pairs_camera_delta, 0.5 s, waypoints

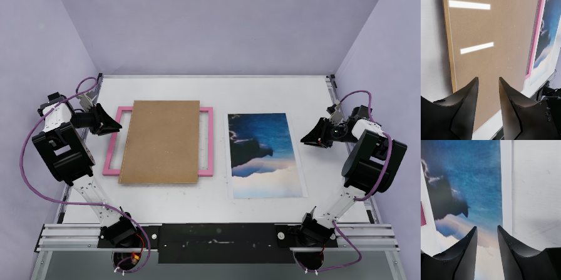R 377 0 1003, -60 -9 80, 73 36 59, 23. L -362 -51 981, 66 -11 74, 65 -42 -64, 23. Camera 934, 0 -51 -86

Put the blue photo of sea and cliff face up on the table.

R: rotation rx=+0.0 ry=+0.0 rz=-0.1 grip=+1 | L: position x=-8 y=-9 z=-8 rotation rx=+1.7 ry=-2.2 rz=+0.2 grip=+1
